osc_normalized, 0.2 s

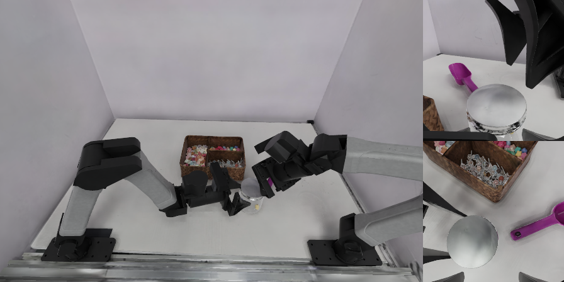R 146 -193 131, 48 27 -83, 54 -84 3, 74. L 163 -108 66, 30 -95 -11, -95 -30 -1, 70. Camera -250 2 678, 75 0 -66, 1 -100 1

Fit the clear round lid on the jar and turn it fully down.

[0.086, -0.075, 0.113, -0.046, 0.076, 0.005, -1.00, 0.000, 0.000, 0.000, 0.000, 0.000, 0.000, -0.53]
